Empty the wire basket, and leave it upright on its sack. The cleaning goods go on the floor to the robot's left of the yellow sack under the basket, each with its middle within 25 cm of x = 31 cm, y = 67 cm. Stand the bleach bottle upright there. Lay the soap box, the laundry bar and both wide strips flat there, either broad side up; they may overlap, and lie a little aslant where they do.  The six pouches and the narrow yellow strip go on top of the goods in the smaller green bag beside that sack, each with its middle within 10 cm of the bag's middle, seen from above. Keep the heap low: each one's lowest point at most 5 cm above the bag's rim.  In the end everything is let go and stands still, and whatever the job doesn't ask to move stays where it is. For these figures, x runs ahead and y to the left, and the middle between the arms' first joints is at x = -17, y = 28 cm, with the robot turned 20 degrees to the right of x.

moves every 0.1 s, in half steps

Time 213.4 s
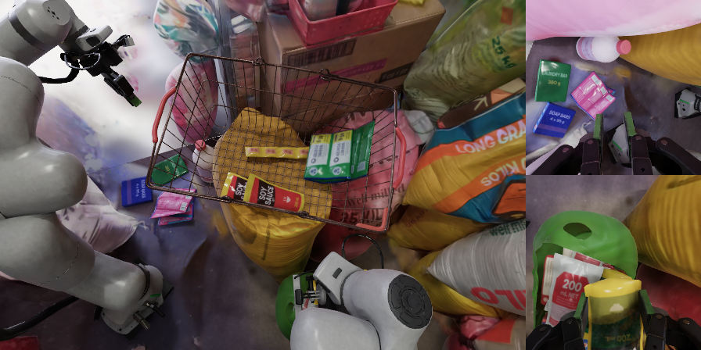C565 R538699263482598510492489599059e519622140 L405679393546584471564446446027e395615297

R508570480508496504490 L534416448499490503500
R508558480508496504490 L529428454499492503500
R509548477508498502490 L531424453499492503500
R508538476507498500490 L531422453501492504500
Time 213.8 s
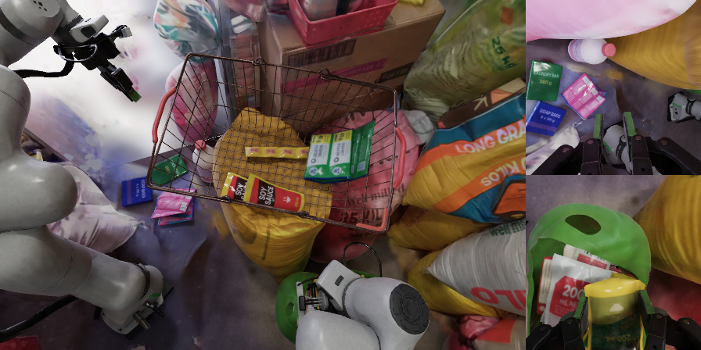C565 R539708260480597509492489599059e520622140 L409669389547584473566446448027e394613291

R511534473509498499490 L535414452501492504500
R508524476509498499490 L530428458501494504500
R507518478509498499490 L531424457501494504500
R505514479511500498490 L533424456502492506500
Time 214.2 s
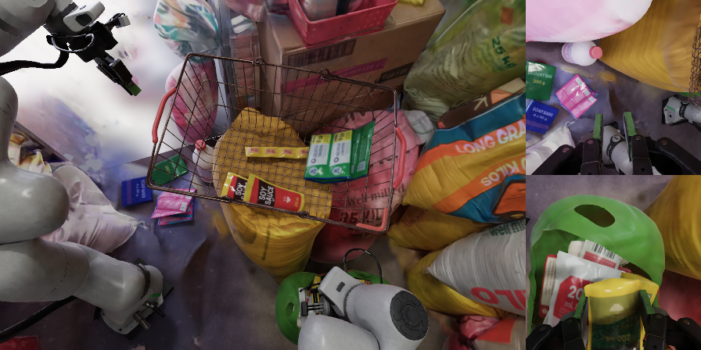C565 R541713257479597509491489599059e520623139 L414658386547585476568447449027e392612286

R504512481511500498490e505530453 L538418452502492506500
R503510483511500498490e504528456 L531430457502494506500
R499506488509498499490 L532428454502494506500
R497500492509498499490 L535428455501492504500
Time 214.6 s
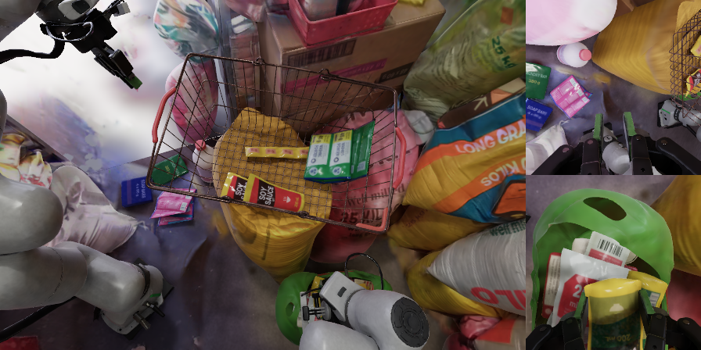C565 R542715256480597509492489599059e520624137 L420647382547586479570449450027e392611282

R495498496509498499490 L539422451502492506500
R495496496509498499490 L534434458501492504500
R495496496509498499514 L537432455501492504500
R495496496509498499514 L539432454502492506500
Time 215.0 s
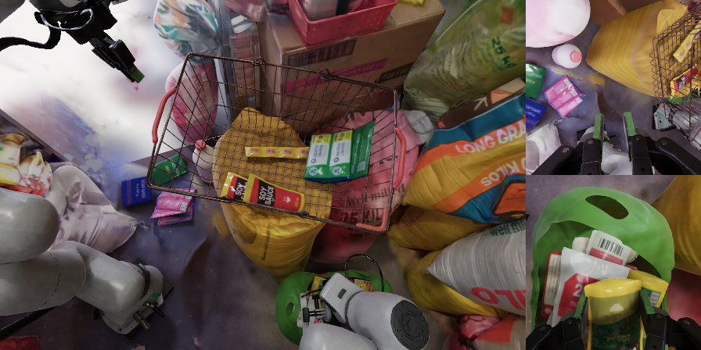C565 R542715255480597511491487599060e520625136 L425637378546587482572451451027e392611279

R493496497507498500514 L545426452502492506500
R493498500504500499512 L537438458501494504500
R493502500 L540436456501492504500
R496506501 L543436456502490506500
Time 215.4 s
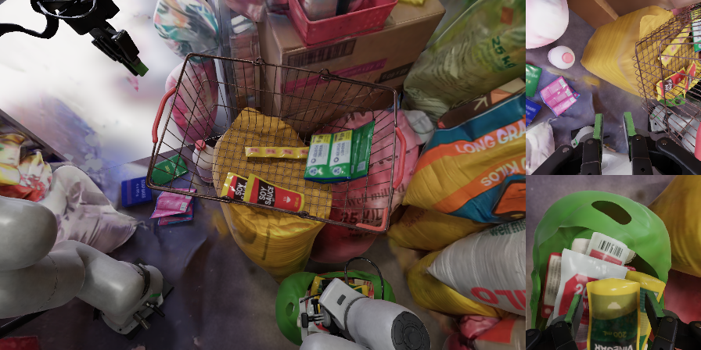C565 R541713255481597515490483598073e520627132 L432627375545588484574454452027e392611278

R498508501 L552430452502490506500
R501506502 L543442456501492504500
R504504502 L546442454501492504500
R504502502 L549444455502490503500
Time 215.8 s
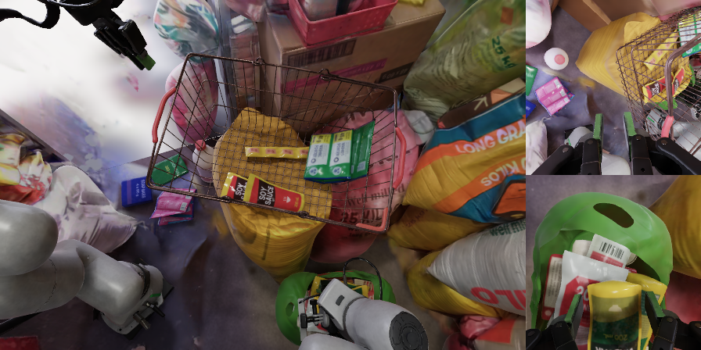C565 R541714255481597514490484598073e520628132 L439619370544589487577456454027e393611277

R504502502 L559440452503488505500
R502502503 L550450456502490503500
R502502503 L553454454503490505500
R502502503 L556458455502488506500
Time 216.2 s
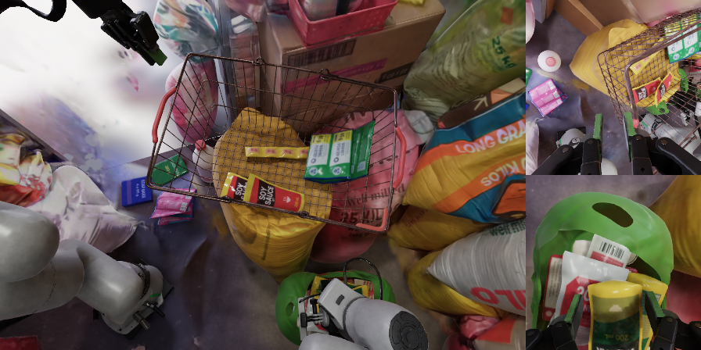C565 R541714255481597514491484598073e520627132 L449611366543590490579457456027e394611276

R503500505 L565458453502486506500
R503498505 L554466458503488505500
R504482502 L558470461505488507500
R504468499 L565476463506486505500
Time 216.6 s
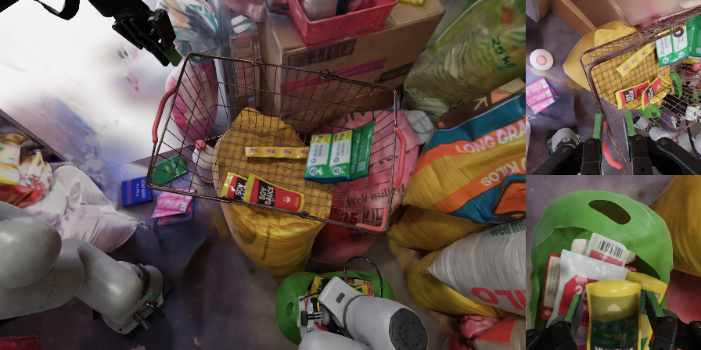C565 R541714255481597514491484598073e520627133 L458606360541591493582460459027e396610276

R503458498 L576476463506484505500
R500462493 L565480468507486503500
R498458489 L566486465507486503500
R497456488 L568490465507486503500
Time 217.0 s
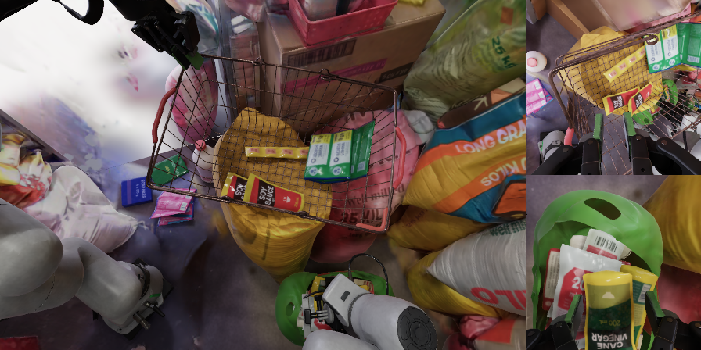C565 R543709256481597514492484598073e520627133 L469604356540592497584462462027e398610275

R497450485 L575492461507484503500
R495458486 L563494464506486501500
R493468486 L565498463506488501500
R491480487 L567504464506488501500
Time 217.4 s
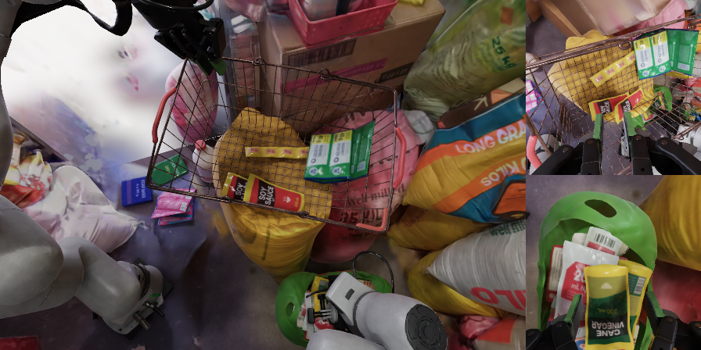C565 R544704256481597513492485599073e520627133 L481603351539592500586463465027e399610274

R490488485 L578508462507486503500
R490490485 L565510468507488503500
R490492485 L570516467504488502500
R490492485 L572520468504488502500
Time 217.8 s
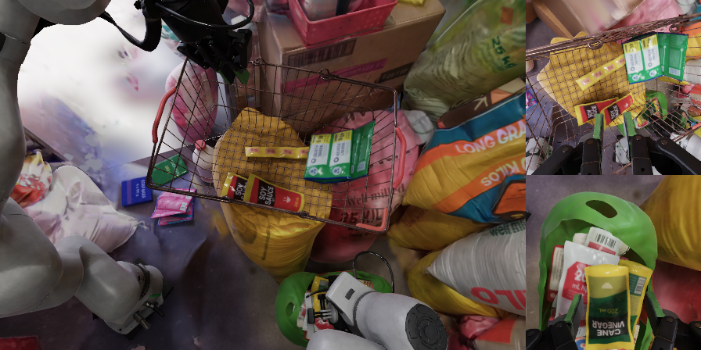C565 R543704256481597513491486599073e520627133 L491603346538592504588465467027e401610273

R491490487 L581524466506488501500
R490490490 L570524472506490501500
R494492492 L572526470506490501500
R497496495 L573526469506490501500
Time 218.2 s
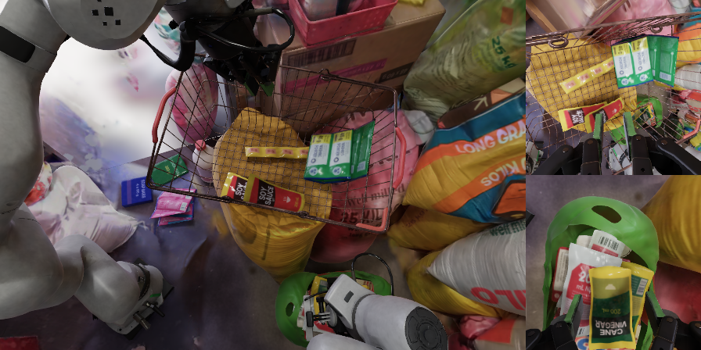C565 R542702255481597513491485598073e520628131 L502605341538592507589466469027e403611273

L581528466506490501500
R499506498 L570526472503492501500
R500510500 L572528470504492499500
R500508500 L576530473506490501500
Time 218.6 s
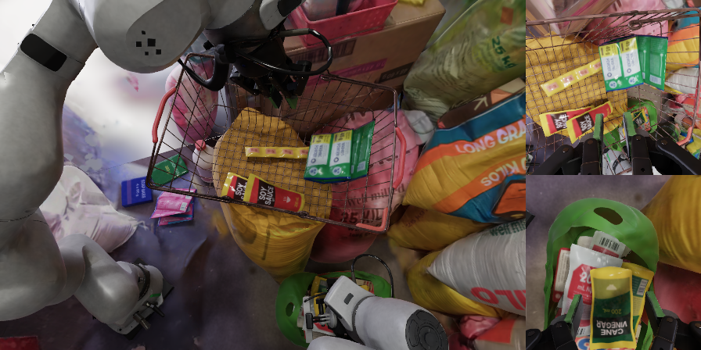C565 R542702254481597513491485598073e519628130 L513608337538592509589466470027e406611273

R501506502 L584532467506490501500
R502504503 L571528469506490501500
R502502503 L573528469504492499500
R503500505 L576528470506492498500
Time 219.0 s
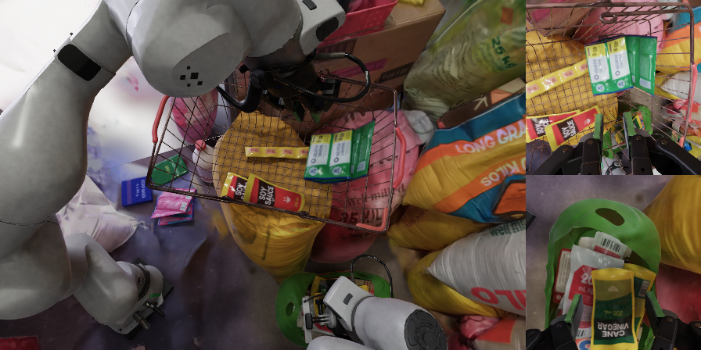C565 R542703254481597513491485599073e519628130 L524612332537592512590467472027e409611274

R503500505 L582530468506492498500
R501500504 L570526472506492498500
L573530469504492499500
L576532470504492499500
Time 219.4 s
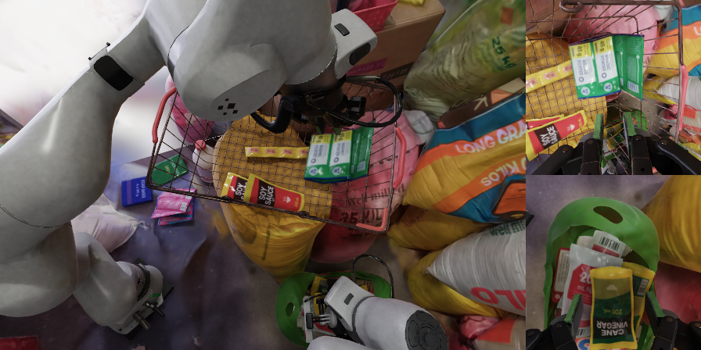C565 R542703254481597513491485598073e519628130 L534616328537592515591468473027e413612276

L586534466506492498500
L575528471506494498500
L575534471506494498500
L572538475505494497500
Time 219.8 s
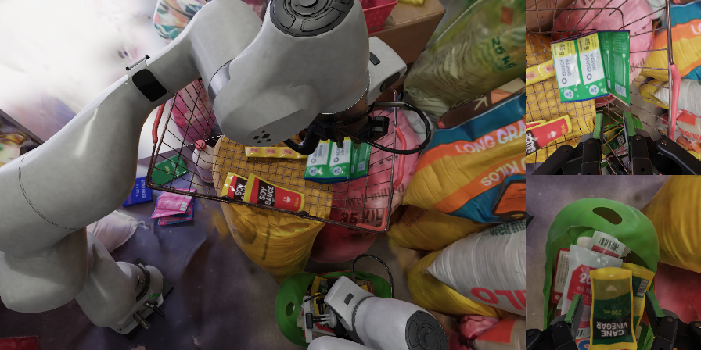C565 R542703254481597513491485598073e519628130 L544622324536592517591469474027e417613278

L571540476505494497500
L565538478503494498500
L548540482503494498500
L534538489503496498500
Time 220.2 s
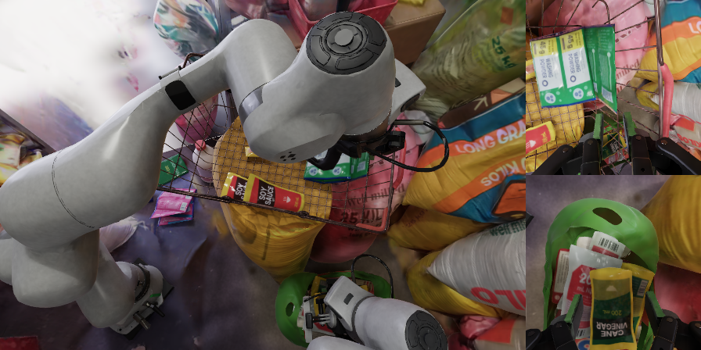C565 R542703254481597513491485598073e519628130 L552628322536591518592469475027e421615279

L522534493
L511532495504496499500
L505528494504494499500
L504526495504494499500
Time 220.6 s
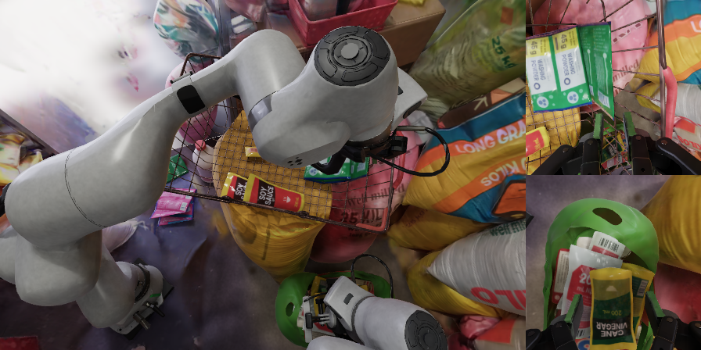C565 R542703254481597513491485598073e519628130 L554632322536591518592468475027e422615280

L504524495504494499500
L504526495504496499500
L501524494504496499500
L501518494504496499500
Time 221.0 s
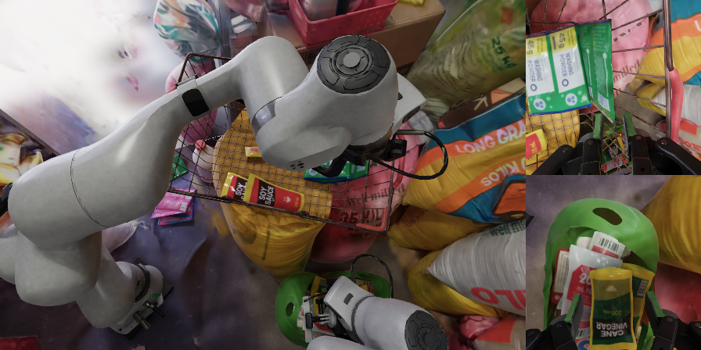C565 R542703254481597513491485598073e519628130 L555635322536591518592469475027e422615280

L498512494504496499500
L497508495506496498500
L497506495506496498500
L495506493506496498500
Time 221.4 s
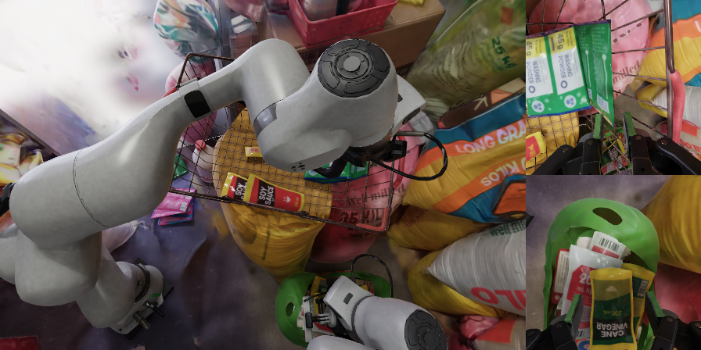C565 R542703254481597513491485598073e519628131 L556636323537591519592468475027e422615280

L494506492504496499500
L492502491
L490498492
L491498497
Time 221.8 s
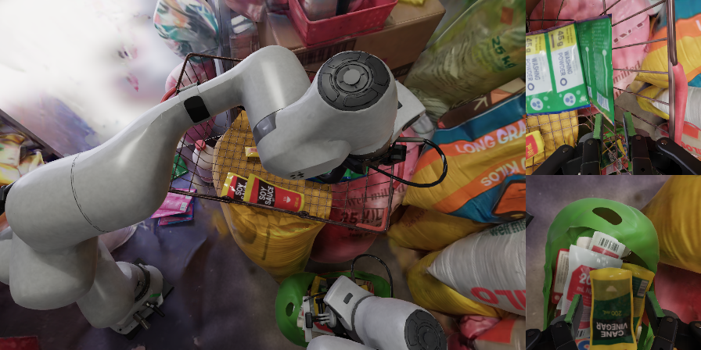C565 R542703254481597513491485598073e519628131 L555637321536591520592469476027e421614279

L494498502
L498498504
L500500507
L503500505
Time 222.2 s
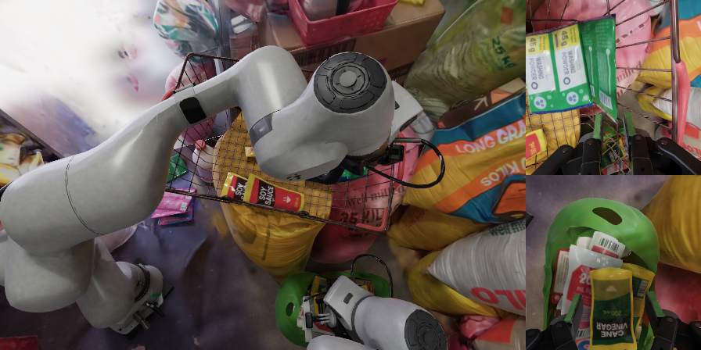C565 R542703254481597513491485598073e519628131 L554636321536591521592469476027e420614278

L504500502
L504500499
L504500499
L504500499
L504500499
L504500499
L504500499
L503510498
L503518498497500499500
L501528497496498501500
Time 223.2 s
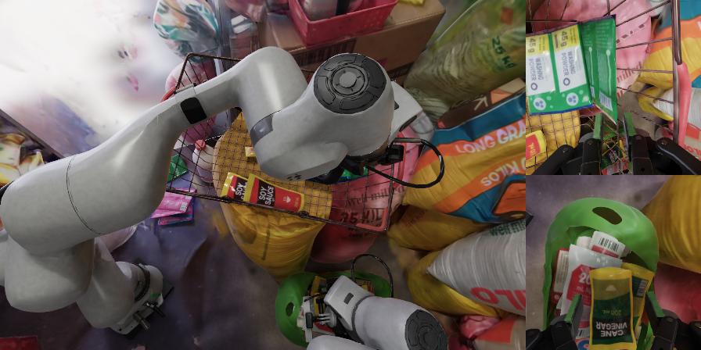C565 R542703254481597513491485598073e519628131 L554637322536591521592469476027e420614278

L499534496
L497526495
L497516495
L494512495
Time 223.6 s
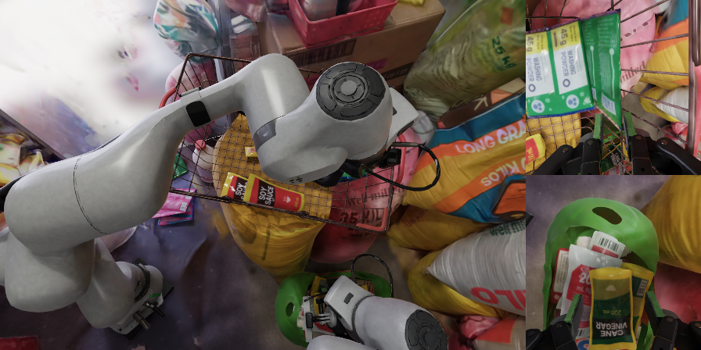C565 R542703254481597513491485598073e519628131 L555641322535591521592470477027e419614278

L492514496
L492518496
L489522495
L489524495
